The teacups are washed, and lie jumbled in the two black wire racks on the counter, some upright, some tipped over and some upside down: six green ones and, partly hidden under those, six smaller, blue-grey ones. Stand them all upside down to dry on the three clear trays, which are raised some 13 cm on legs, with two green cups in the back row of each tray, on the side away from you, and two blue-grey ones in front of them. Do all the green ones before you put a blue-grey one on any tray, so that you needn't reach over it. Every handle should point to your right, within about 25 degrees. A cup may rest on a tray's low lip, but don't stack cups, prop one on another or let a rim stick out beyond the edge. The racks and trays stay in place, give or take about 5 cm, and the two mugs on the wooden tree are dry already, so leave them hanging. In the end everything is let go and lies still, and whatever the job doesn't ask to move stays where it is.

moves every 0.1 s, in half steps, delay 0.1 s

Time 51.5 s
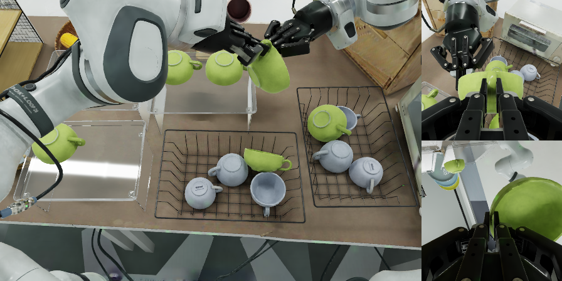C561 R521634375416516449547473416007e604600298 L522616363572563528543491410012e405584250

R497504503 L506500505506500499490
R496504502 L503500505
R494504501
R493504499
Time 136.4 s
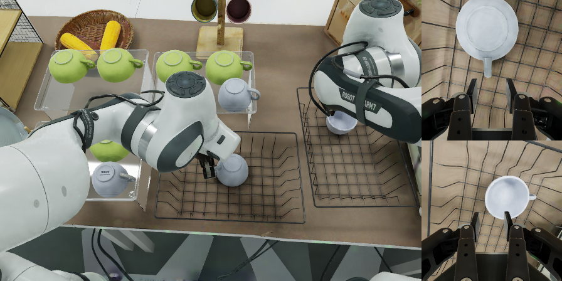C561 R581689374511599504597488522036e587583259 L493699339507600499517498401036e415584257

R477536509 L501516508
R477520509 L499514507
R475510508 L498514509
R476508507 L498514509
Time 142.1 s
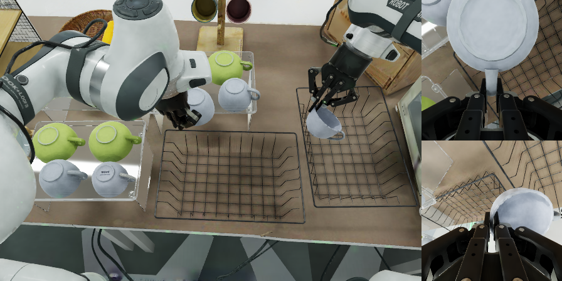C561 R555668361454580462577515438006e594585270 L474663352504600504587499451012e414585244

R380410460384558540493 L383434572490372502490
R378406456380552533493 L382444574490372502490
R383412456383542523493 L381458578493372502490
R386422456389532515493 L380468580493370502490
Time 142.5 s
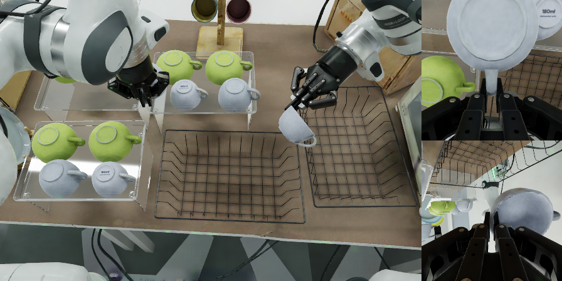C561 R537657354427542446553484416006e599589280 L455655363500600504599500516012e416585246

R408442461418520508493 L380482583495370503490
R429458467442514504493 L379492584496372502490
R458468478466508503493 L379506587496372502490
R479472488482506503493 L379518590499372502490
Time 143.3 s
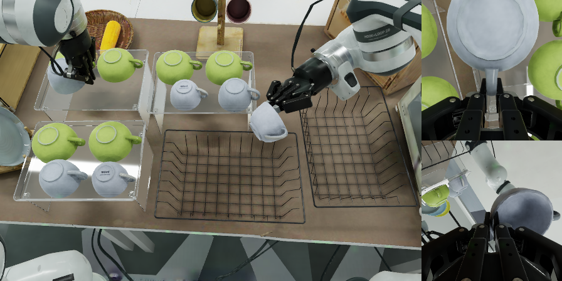C561 R523651348420514442544449426006e599590283 L417663385493600500514501599012e415584264

R497476497496504505493 L493566528501482498490
R497476497496504505493 L503546513502492501490
R497476497496504505493 L502520507
R497476497496504505493 L498502506
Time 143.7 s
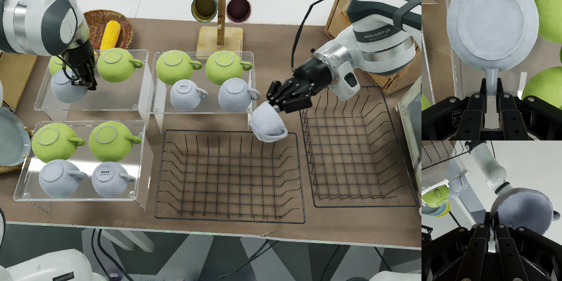C561 R523651348420514442544449426006e599590283 L415674389494600499502502600012e412584271

R497476497496504505493 L495494506
R497476497496504505493 L495492506
R498480496497504503493 L495492506
R501486496 L495492506
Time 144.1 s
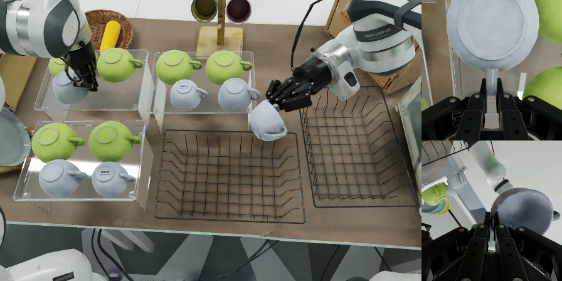C561 R522649348419512442545449427006e599590283 L415675389493600499502501600012e412584272

R503492497 L496494505
R504496495 L497494503
R503498497 L497494503
R503498497 L499494502
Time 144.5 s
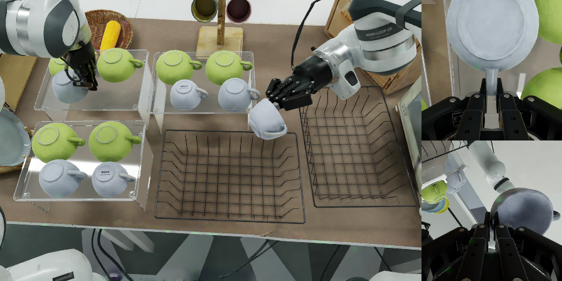C561 R522648348419512443545449427006e599590283 L415675389493600499502501600012e412584272

R503498497 L499494502
R503498497 L499494502
R503498497 L499494502
R503498497 L499494502
L499494502
L499496502
hold
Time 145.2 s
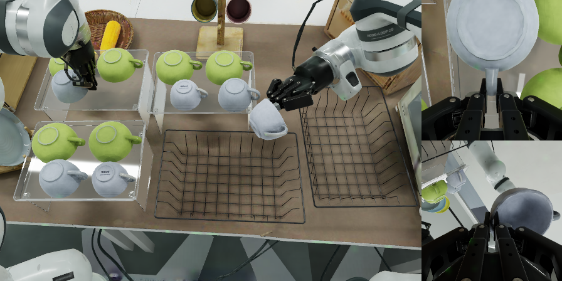C561 R522648348419512443544449426006e598589282 L414674389493600500501500600012e412584271

hold
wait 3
L503508500497500500490
L504518498495500503490
L506530499492500504490
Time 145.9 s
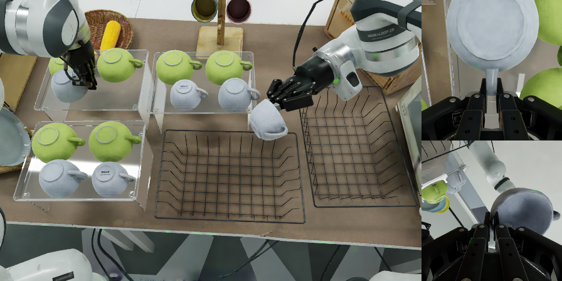C561 R522648347418512443544449426006e598589281 L414674389492600500502500600012e412584272

L507540498490498502490
L507542498492498501490
L504538498494498501490
L503528500
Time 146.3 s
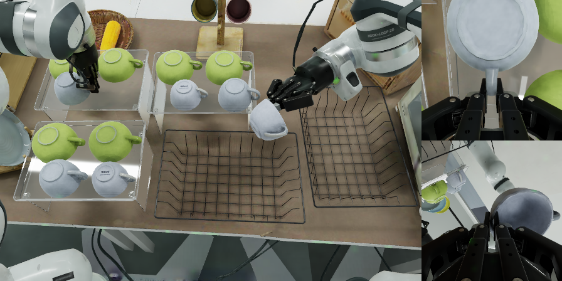C561 R522648347418512443544449426007e598589281 L415678389491600497501503600012e412584274

L503522500
L504516501
L503514500
L503514500498500499519
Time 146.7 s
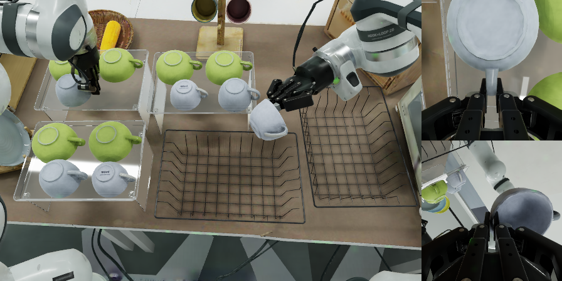C561 R522648347418512443544449426007e598589281 L415679389490599496501504600012e412585275

L502514501498500499519
L502514501498500499519
L502514501498500499510
L503514500
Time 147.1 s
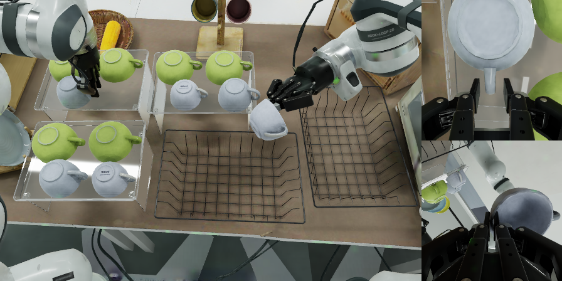C561 R522648347418512443544449426007e598589281 L415679389490599496501504600031e412585275

L503514500
L503514500
L503514500
L503514500
L502512501
L503510500
L503506500
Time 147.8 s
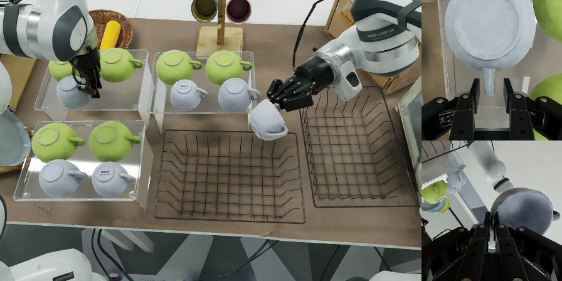C561 R522648347418512443544448426007e598589282 L415681389491599496501504600031e411585276

hold
L503486500
L503470500
L507436498502504501500
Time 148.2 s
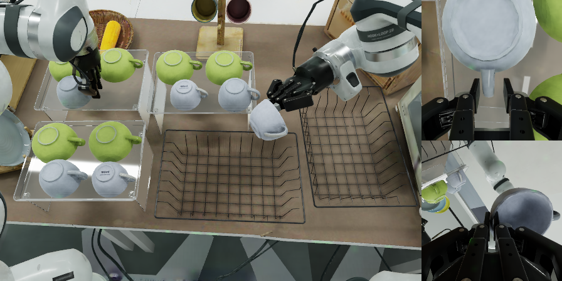C561 R522648347418512443544449426007e598589282 L415681389491600496501504600031e411585276

L512404495503510500500
L539386465509546495500
L565382434518582491500
L595390397528606492508
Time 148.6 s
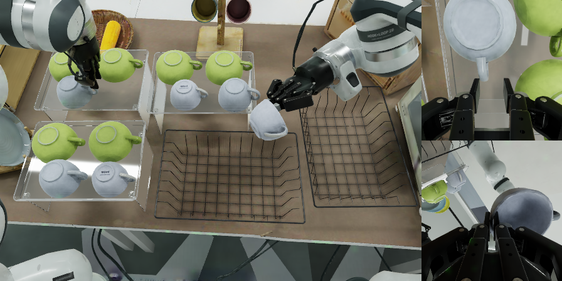C561 R522648347418512443544449426007e598589282 L418671391492600501512500599031e413584271

L608402369536618494508
L615416354547620500508
L617428348554620503500
L617436345561616511500
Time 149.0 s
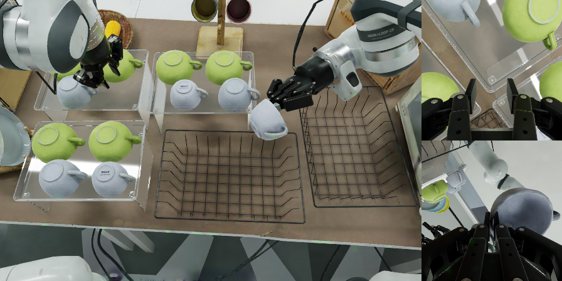C561 R522648348418512443544449426007e598589282 L436656378500598520563484576039e417586246

L619442346565614515500
L619448349570608522500
L619452352573604524500
L618456356575598531500e375628350
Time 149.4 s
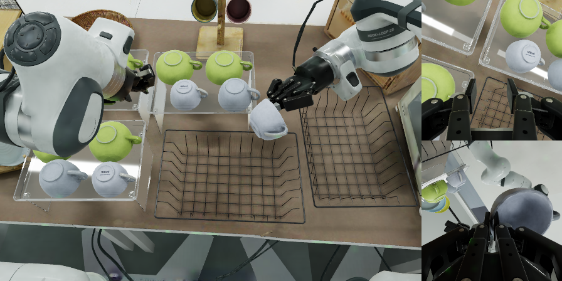C561 R522648348418512443544449426007e598589282 L457645359511588547595476523039e410597216

L620458361578594538500e376624383
L622460365578586546500
L621460372580580553500
L622462380581572559500
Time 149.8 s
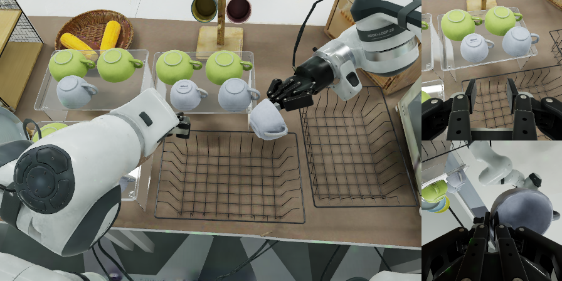C561 R522648348418512443544449426007e598589282 L478638339524568569595497470039e394612200

L625462386580566563500
L629466394581558569500
L635468399580552573500
L643476418572542573500
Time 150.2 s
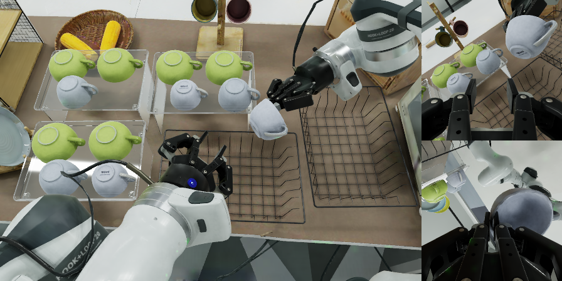C561 R522648348418512443544449426007e598589282 L500632321533545583574543448039e390621194

L650478437566536570500
L618488496546520548500
L585500544526510529500
L550504565509502515500
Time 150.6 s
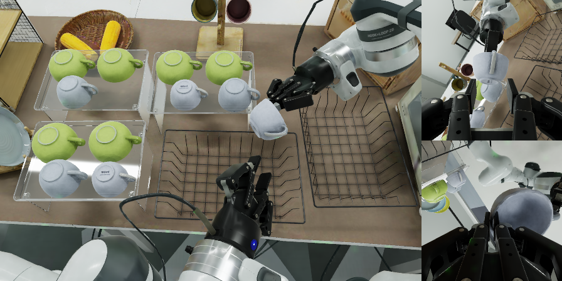C561 R522648348418512443544449426007e598589282 L519631311537527589547577457039e399625190

L533506561501502508500
L523502535496502505500
L517500514
L513496503
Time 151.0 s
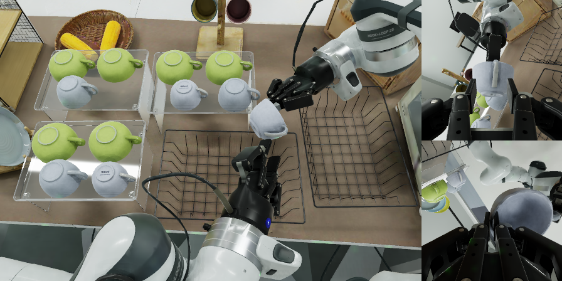C561 R522648348418512443544449426007e598589282 L523633319536526590544580459039e410623191

L510494500
L507494501
L506496502
L506496502
L506496502
L506496502
L506496502
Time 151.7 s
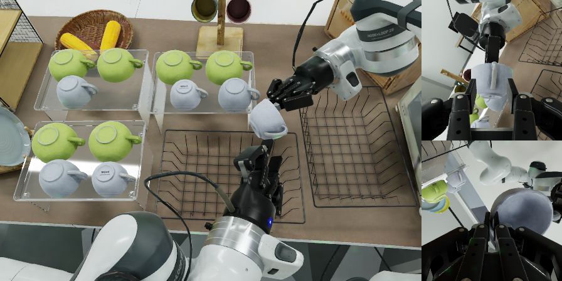C561 R522648348418512443544449426007e598589282 L524632319537526589544580459039e410622191

L506496502
L503496503
L501498506
L498498506
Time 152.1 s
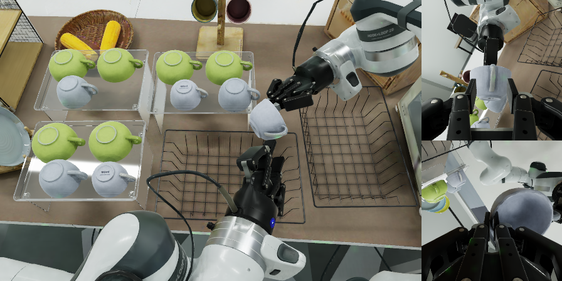C561 R522648348418512443544449426007e598589282 L525632318537527589543580458039e410621192

L496496505
L496496505
L496496502
L495496503
L495496503
L495496503
L495496503
L495496503
L495496503
L496496502
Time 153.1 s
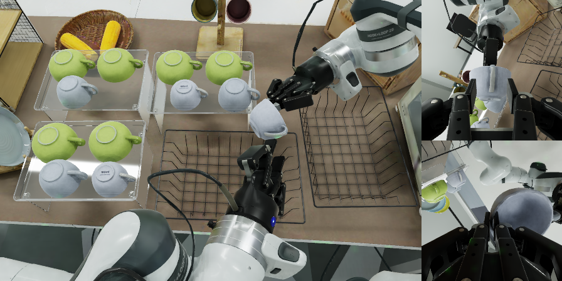C561 R522648348418512443544449426007e598589282 L525632319537527589543580458039e410620192

L496498502
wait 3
L504506511503500503500
L508512522506498505500
L515520536509500505500
